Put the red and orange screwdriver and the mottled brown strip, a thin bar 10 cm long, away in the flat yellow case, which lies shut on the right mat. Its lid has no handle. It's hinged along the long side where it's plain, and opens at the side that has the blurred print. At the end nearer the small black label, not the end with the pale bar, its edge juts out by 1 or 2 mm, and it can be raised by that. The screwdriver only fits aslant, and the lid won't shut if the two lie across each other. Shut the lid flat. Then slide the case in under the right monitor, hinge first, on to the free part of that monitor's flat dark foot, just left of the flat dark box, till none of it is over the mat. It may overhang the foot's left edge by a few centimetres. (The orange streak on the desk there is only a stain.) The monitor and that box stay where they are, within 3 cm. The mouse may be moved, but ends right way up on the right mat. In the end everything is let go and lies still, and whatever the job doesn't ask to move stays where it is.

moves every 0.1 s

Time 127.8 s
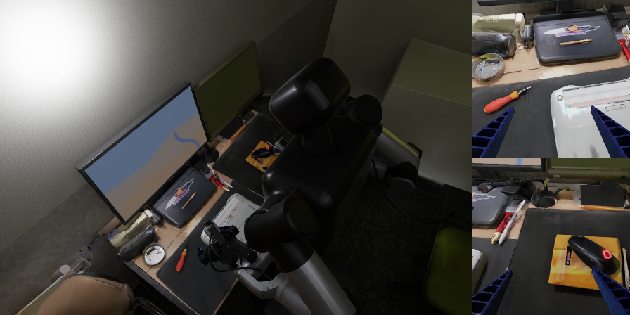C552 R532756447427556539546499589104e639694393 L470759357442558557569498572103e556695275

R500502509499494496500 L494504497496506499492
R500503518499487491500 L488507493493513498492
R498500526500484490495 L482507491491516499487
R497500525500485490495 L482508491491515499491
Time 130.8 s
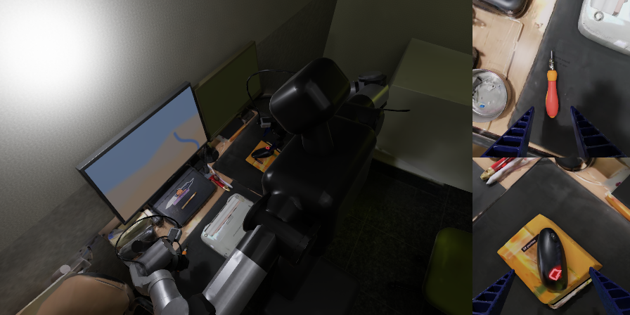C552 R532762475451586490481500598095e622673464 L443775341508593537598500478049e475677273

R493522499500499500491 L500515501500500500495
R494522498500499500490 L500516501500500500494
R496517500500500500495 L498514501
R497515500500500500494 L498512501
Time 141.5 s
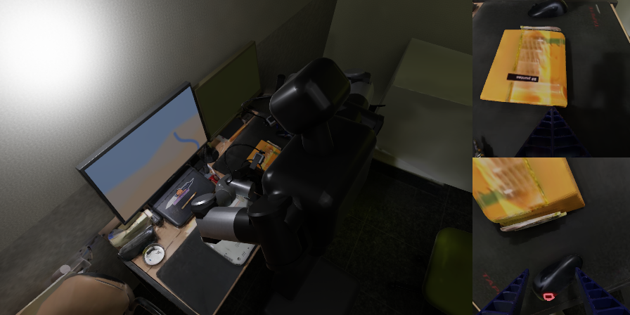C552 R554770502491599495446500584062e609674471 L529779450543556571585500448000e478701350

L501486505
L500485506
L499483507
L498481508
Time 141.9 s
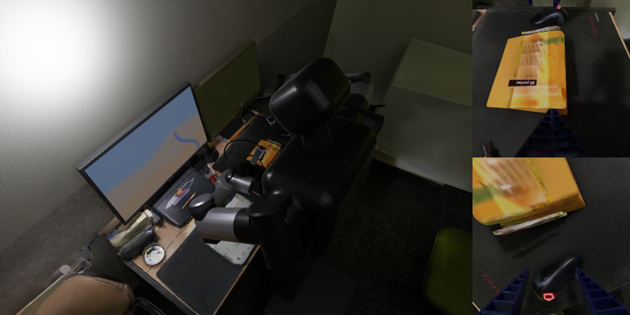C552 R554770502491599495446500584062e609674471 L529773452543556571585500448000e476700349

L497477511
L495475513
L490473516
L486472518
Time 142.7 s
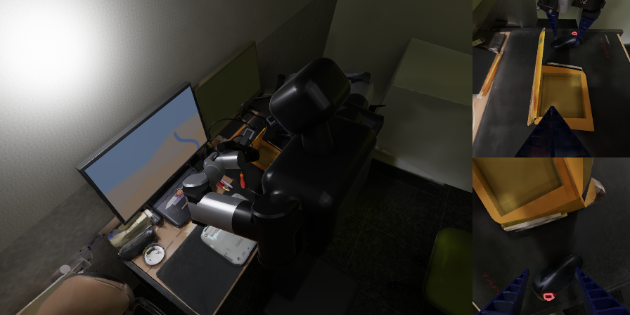C552 R554770502491599495446500584062e609674471 L518756464544556571585500447000e471687358

L481494514
L488496509
L490498507
L491499507
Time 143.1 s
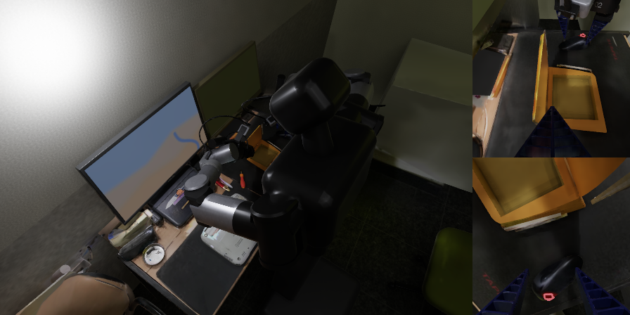C552 R554770502491599495446500584062e609674471 L513755468544556571585500447000e473689359

L491499507
L492500505
L494500504
L494500504
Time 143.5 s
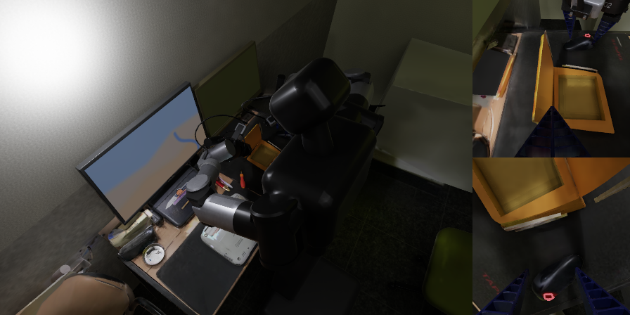C552 R554770502491599495446500584062e609674471 L510755470543556571585500448000e475690360

L495499504
L494499503
L496499503
L498500502
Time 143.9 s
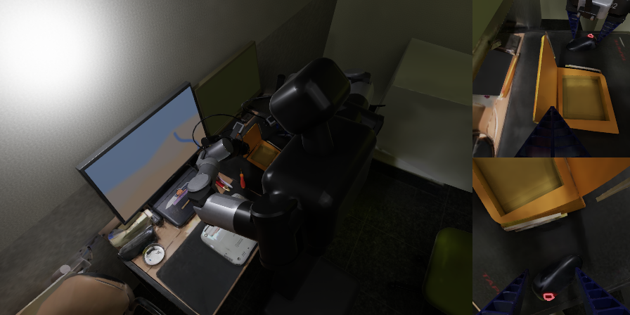C552 R554770502491599495446500584062e609674471 L508755471543556571585500448000e476690360

hold
hold
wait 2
R492503489500495499500 L496500485
R484505479501491498500 L493500470
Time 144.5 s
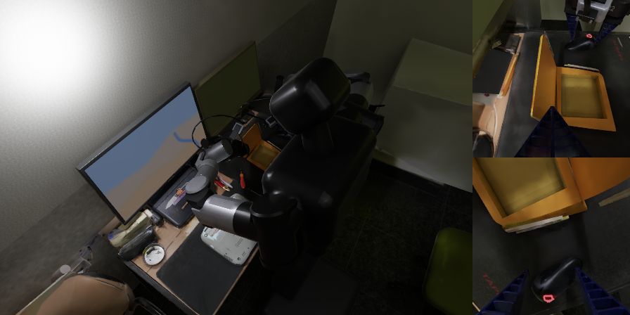C552 R552771499492600495443500582062e608675471 L507755468543556571586500448000e473690357

R480506473501489499500 L491501463
R481506474501489499494 L496500464500499500514
R481506474501489498494 L494501464499496500509
R480506473501489498500 L495501463499495500505
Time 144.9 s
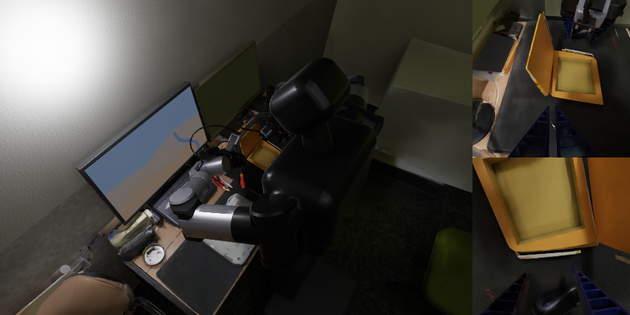C552 R545773489495600496431500573056e604679471 L503755453539556573588499453008e464687344

R481506473501489499500 L495500466500494501512
R489504484500493499500e491501502 L499500477500496501513e495507473
R489504484500493499500e489501503 L498500475500493499508e502524462
R485504482502491499500 L493499470500489499500
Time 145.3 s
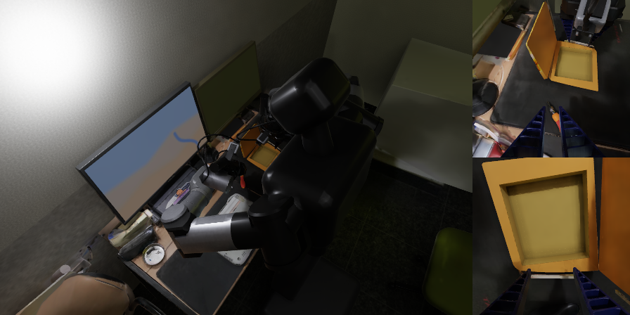C552 R539775482497600497423500564056e600681472 L500756442531557576593500462020e461689331

R489513484501492499500 L492500464499488499514
R498520496501495499500 L494498465499489499514
R503523503501497498500 L492499465499489499509
R506515506 L492499465500488499516
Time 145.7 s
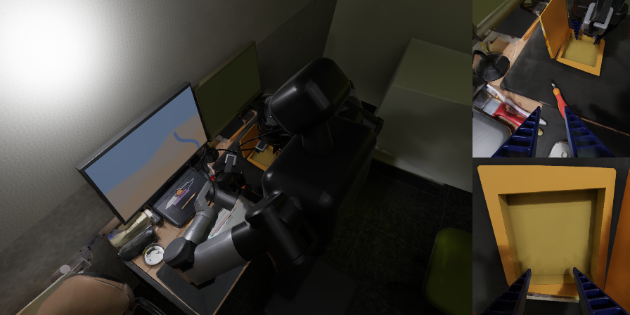C552 R538782480499600498419500558056e597685471 L496756428518558579598500479037e467698311

R508506510 L492499464500488499514
R510502514e503488505 L493500464499488499508
R513502516e504486506 L492500464499488500515
R514500519502500499500 L492499464499488500514
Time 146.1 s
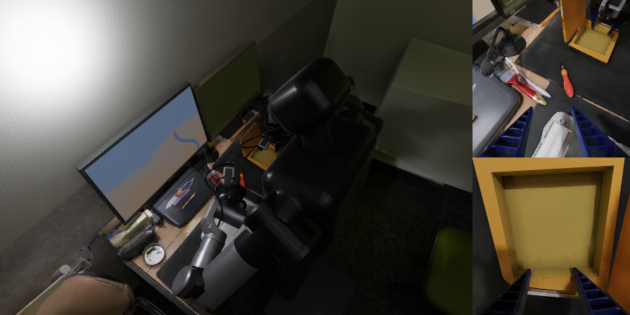C552 R541783485499600498418500558056e598681472 L492756413503559581600500496056e475701295

R516500519503500498500 L492500464499488499508
R510489509499500500500 L492500465500489499515
R504477501496501502500 L491501464499489500515
R499470498496501504500e510473507 L491500464499488500508e533496466
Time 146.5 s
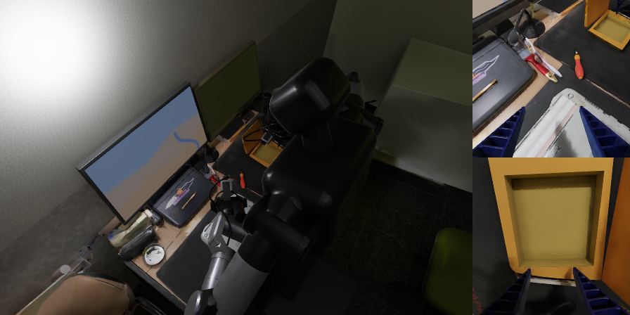C552 R544776488497600496419500559056e600676473 L488756399490560579599500513074e486700280

R491479486495501504500e505481505 L492500465499488499515e535495467
R483488476494500505500 L492500465499488499514
R478492469493500505500 L491500466499489500508
R486495480496500503500 L495500478500493500500
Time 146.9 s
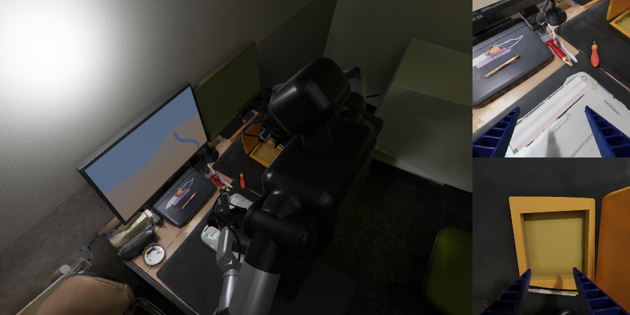C552 R538771479491599488420500559056e601673474 L485757385478561576596500528088e499697269

R486496480496500504500 L495500478500493500515
R481497474495500505500 L492499472500490500515
R478497469495500506500 L492500466499489500508
R486498479497500504500 L495500478499493500500
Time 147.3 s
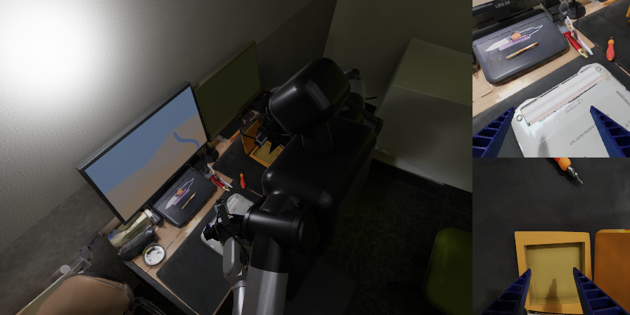C552 R531769470484597482420498560056e600674474 L482757374468562572591500540102e508692262

R486499480497500503500 L499500492
R482500474496500504500 L499498500
R477498469495500506500 L500498501
R485499480497500504500
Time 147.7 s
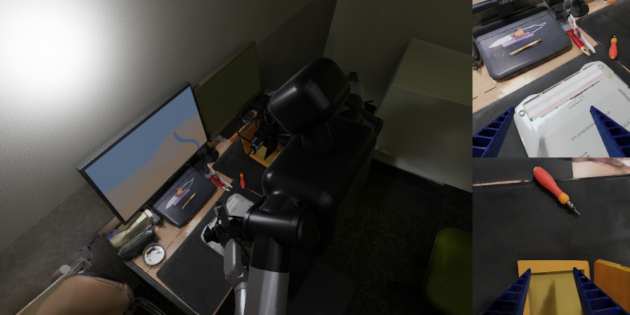C552 R524769460479595477421497561056e599677473 L482757373467562571591500542102e509692262

R484499481497500504500
R479499477497500505500e491507499
R474499472496500506500
R484499482498499503500
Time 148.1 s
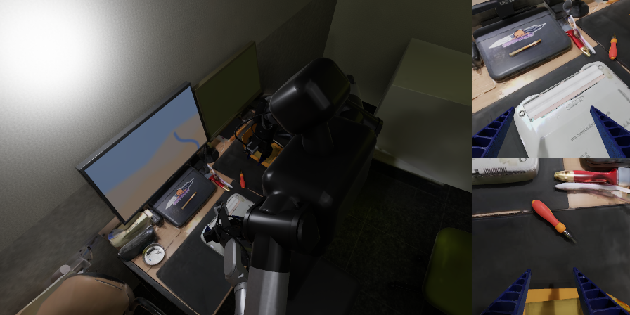C552 R516768451472592473421494561056e595680473 L482757373467562571591500542102e509692262

R483499483499499502491
R475499481500500503491
R470499475499499504495
R482500484
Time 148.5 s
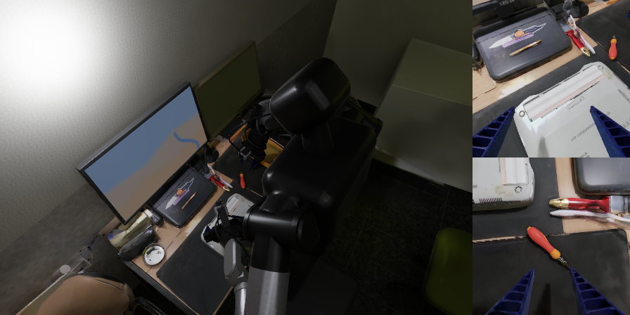C552 R507768444469591472421491561048e589685471 L482757373467562571591500542102e509692262

R482500486500500502494
R475500483500500502494
R470499477499499503500
R481500487
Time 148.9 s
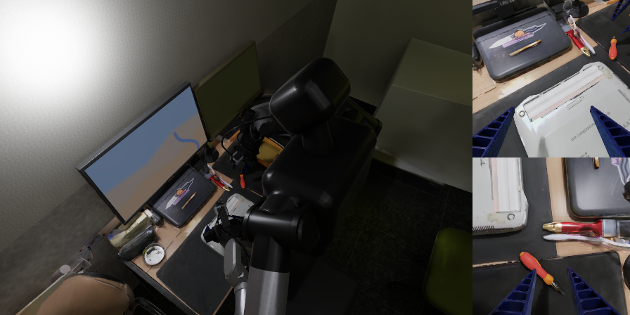C552 R497768437466590472421489561043e582690469 L482757373467562571591500542102e509692262

R481500486500500502493
R475500482500500503493
R470499477499500503500
R481500487
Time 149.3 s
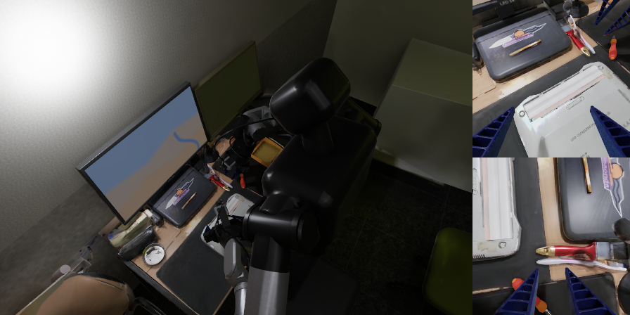C552 R488767430462588471422487561036e575694466 L482757373467562571591500542102e509692262

R481500486500500502494
R475500483500500503494e482513486
R470499477499499503500
R481499487
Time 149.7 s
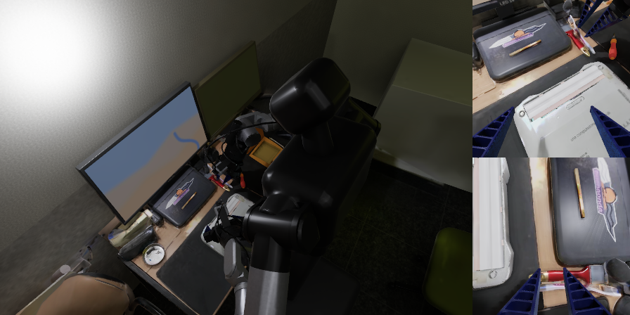C552 R478767423459587471422484561031e567697461 L482757373467562571591500542102e509692262

R480501489500500502500
R473503486
R468502480499500502500
R480502489
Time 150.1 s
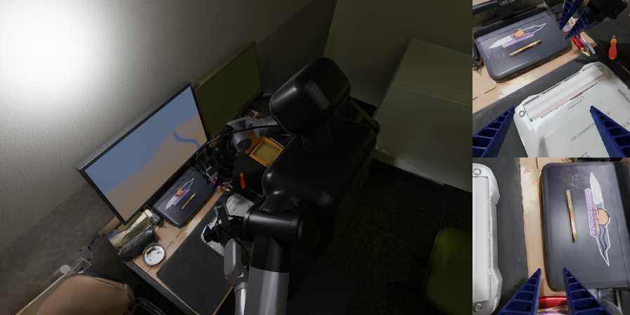C552 R468768417457585470423483561031e558699456 L482757373467562571591500542102e509692262

R480504491
R472506488
R468505485
R479505492
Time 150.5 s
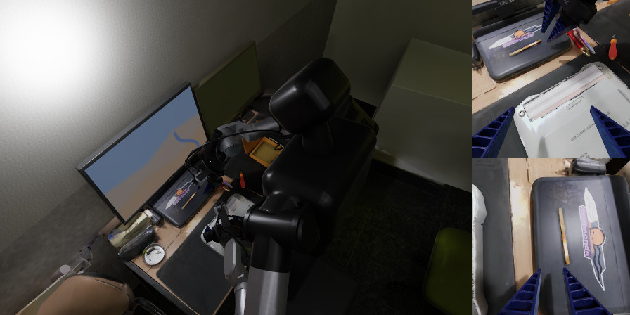C552 R458769412457585470423483561031e549699450 L482757373467562571591500542102e509692262

R483504494
R483504493
R484503492
R488503494
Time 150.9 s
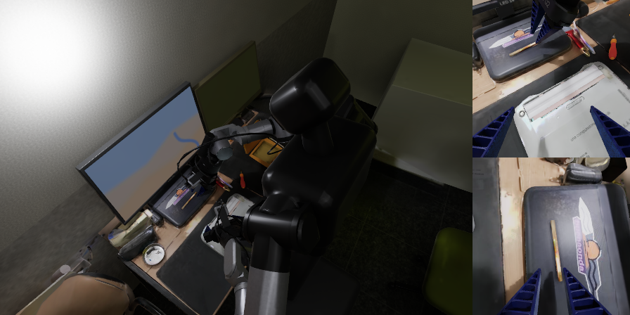C552 R452771410457585470423483561031e543698445 L482757373467562571591500542102e509692262

R490503495
R492502496
R493501497
R494501497
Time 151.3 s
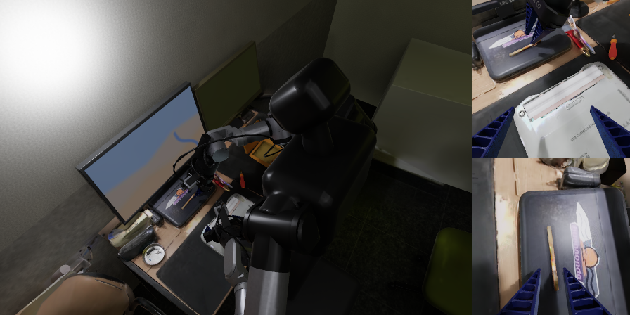C552 R448771409457585470423483561031e540697442 L482757373467562571591500542102e509692262

R494501496
R495501496
R494500496e493493499
R496500498e494493501
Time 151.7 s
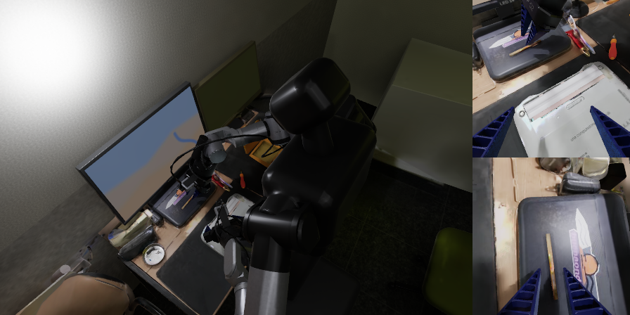C552 R446772407457585470423483561031e538696441 L482757373467562571591500542102e509692262

R499501501
R500502502
R500501500
hold
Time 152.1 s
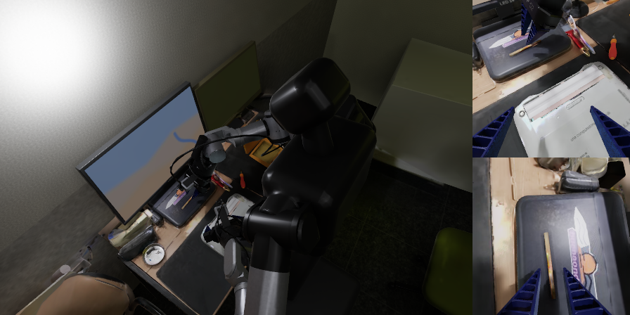C552 R446772407457585470423483561031e537695440 L482757373467562571591500542102e509692262

hold
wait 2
R499508499496499498487
R499515498492497496487
R498514503495500497490
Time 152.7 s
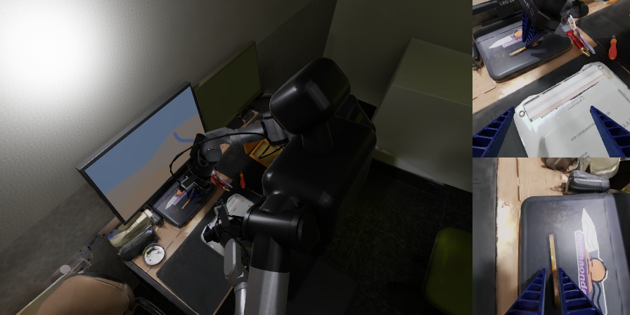C552 R446776406461585464421489560018e535695438 L482757373467562571591500542102e509692262

R498510504
R499506500
R500505500
R500503500499500500485e498496502
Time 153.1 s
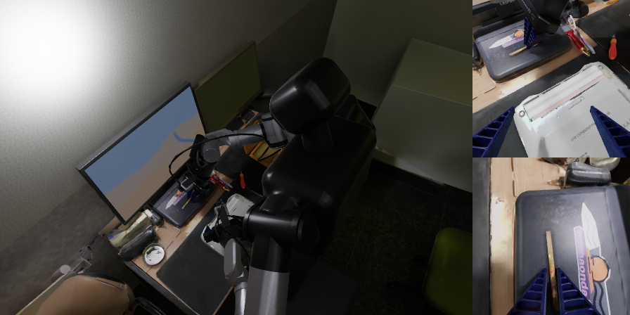C552 R446778407461584463421490561011e534695436 L482757373467562571591500542102e509692262

R500502499499500500485e498495503
R500501504501500500495
R501501503
R501501503
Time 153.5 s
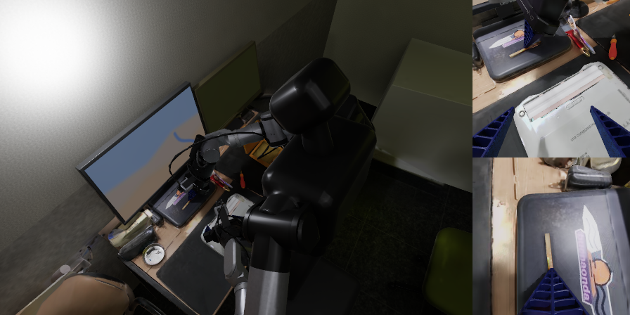C552 R445778406460584463421490561000e534693437 L482757373467562571591500542102e509692262

R501501503
R504483503
R506465503
R502473499
R500490497
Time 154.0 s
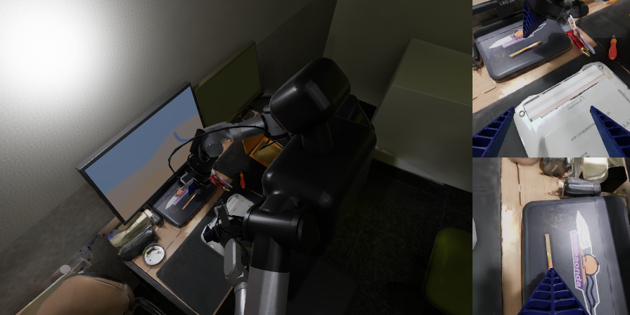C552 R447769407461584463421490561000e536691443 L482757373467562571591500542102e509692262

hold
hold
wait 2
R499509499500500500520
R499514499500500500520
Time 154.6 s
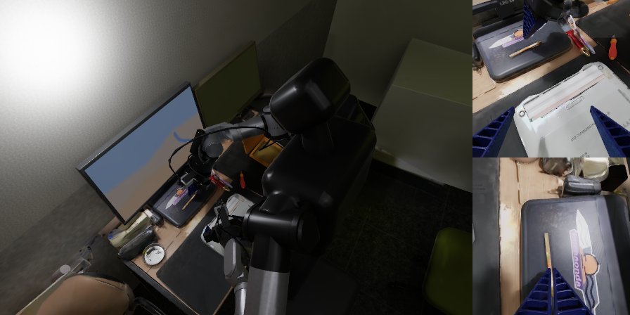C552 R447771407461584464421489561012e536692442 L482757373467562571591500542102e509692262

R499515497500500500515
R499512497
R499508497
R500506498
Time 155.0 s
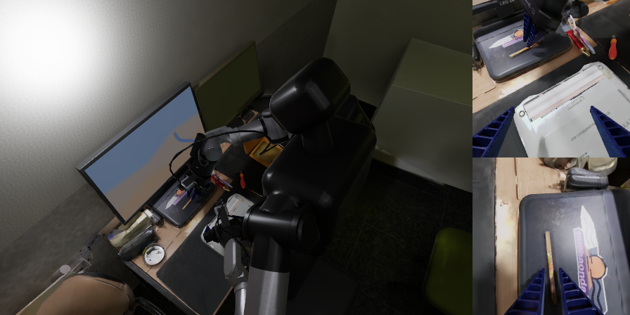C552 R446775407460585464421489561020e535693439 L482757373467562571591500542102e509692262

R500505498
R500506498
R500506498e496496498
R500506498e495495499
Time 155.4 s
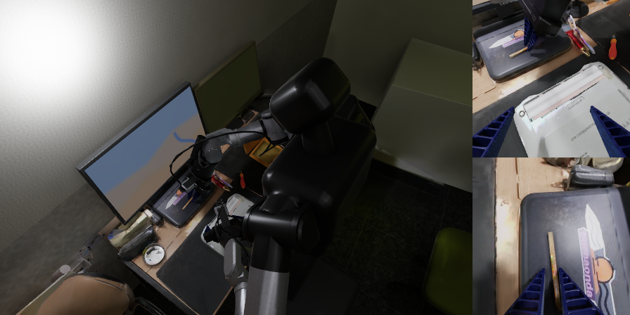C552 R447778406461584463421490561020e535693439 L482757373467562571591500542102e509692262

R498505502
R498503502
R498500498
R499499498
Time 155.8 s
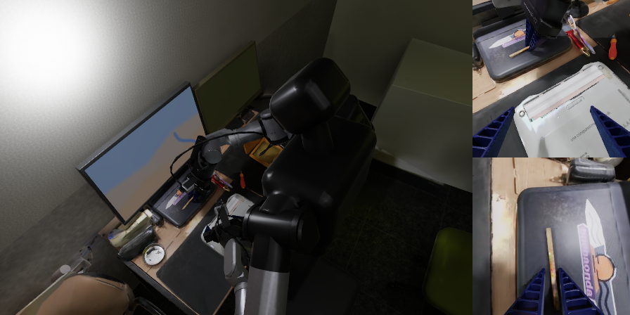C552 R447779407461585464421490561020e534693438 L482757373467562571591500542102e509692262

R499498498
R499499498
hold
hold
R498500500
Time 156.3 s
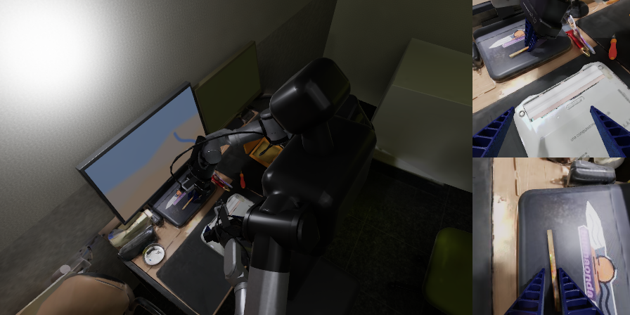C552 R447779407461584464421489561020e534693438 L482757373467562571591500542102e509692262

R497501501
R497499499499500500480
R498498499499500500480
R499498499500500500492
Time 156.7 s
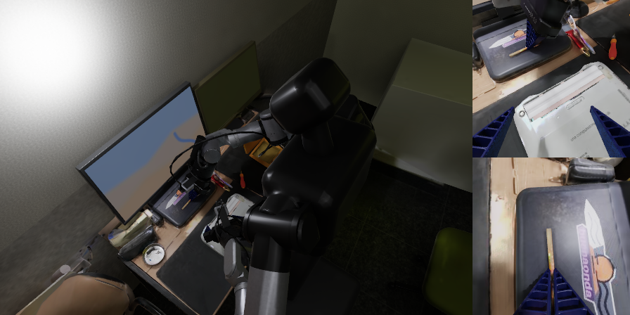C552 R446780407461584463421490561006e533692437 L482757373467562571591500542102e509692262

R499498498500500500495
R499499498500499500495
R499499499500499500495
R501479499
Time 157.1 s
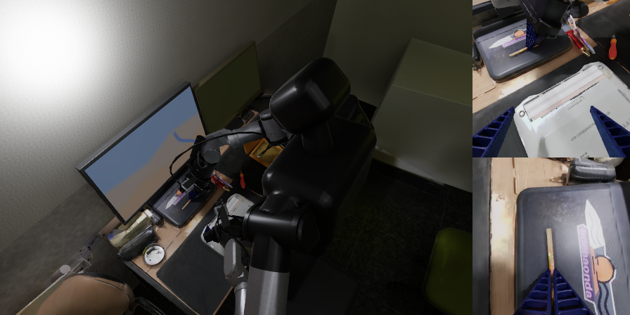C552 R447779407461585463421490561006e533692438 L482757373467562571591500542102e509692262

R504460499
R501470499
R500490496
hold
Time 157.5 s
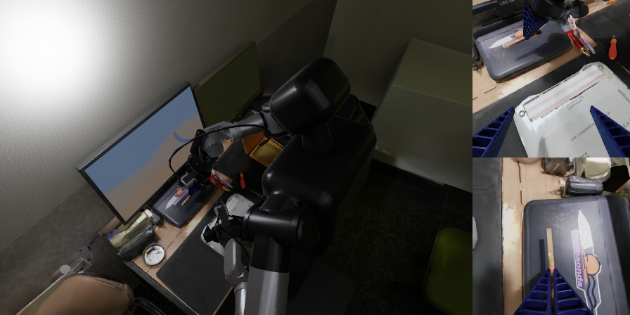C552 R447770407461584463421490560006e536689445 L482757373467562571591500542102e509692262

hold
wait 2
R509499504500508500495
R518497508500516500495
R525498506500517500495
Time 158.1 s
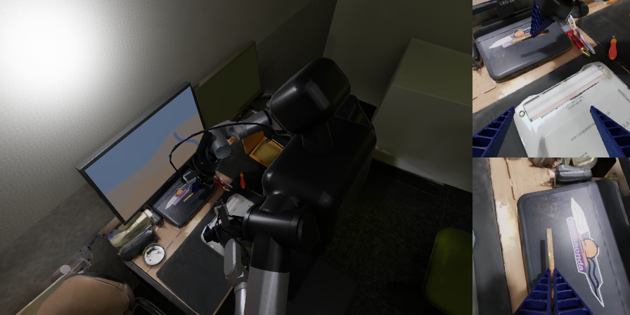C552 R452769410456585471432490573006e541690450 L482757373467562571591500542102e509692262

R524497503499517500495
R525497504499517499495
R524497505499517499495
R523497506499517499495
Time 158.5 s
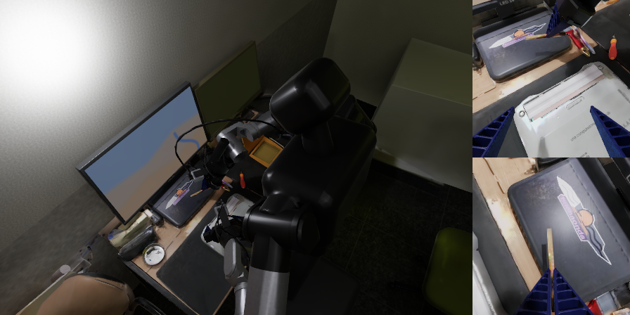C552 R461768413450585483454491588006e549693455 L482757373467562571591500542102e509692262

R523497508499518499495
R523497510499518500495
R523498510499518500495e521515500
R523499511499518500495e520515498
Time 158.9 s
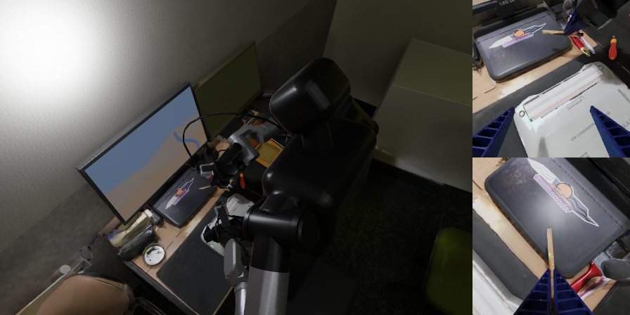C552 R470767419448585497480492598006e557697457 L482757373467562571591500542102e509692262

R522499511499518500495
R522500515499518500495
R522500516499518500495
R522501517499518500495
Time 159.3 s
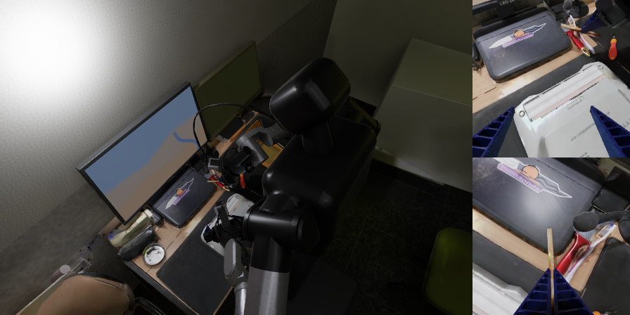C552 R479767425449585510507493599006e564701456 L482757373467562571591500542102e509692262

R521501516499518501495
R522501517499519500495
R522501517499519500495
R521501518499518500495e517511493
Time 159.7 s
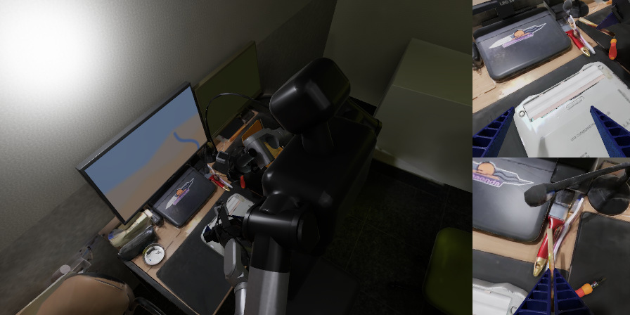C552 R488767433453585523534493594006e570705455 L482757373467562571591500542102e509692262

R522502518499518500495e517511493
R521501517498519501495
R521501516499519500495
R522501518499519500495
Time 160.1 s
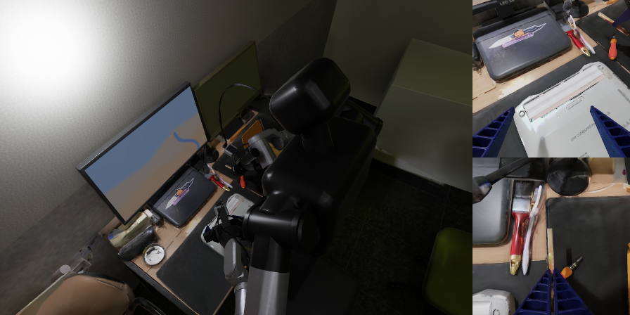C552 R497768441460585534559495581006e576708453 L482757373467562571591500542102e509692262

R521501516499518501495
R522501517499518500495
R522502517499519500495
R521502518499519500495
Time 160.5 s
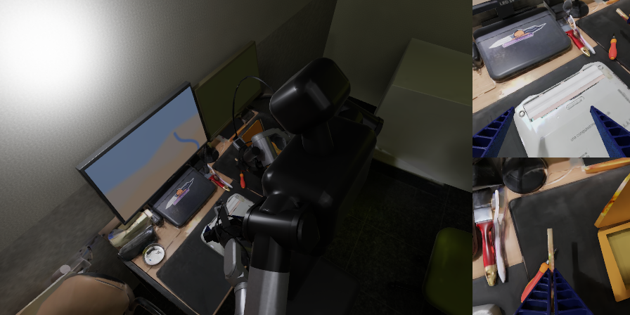C552 R506768448471585543578496562006e580710451 L482757373467562571591500542102e509692262

R522503516499519500495
R522503516499519501495
R522505515499519500495
R522505516500519500495
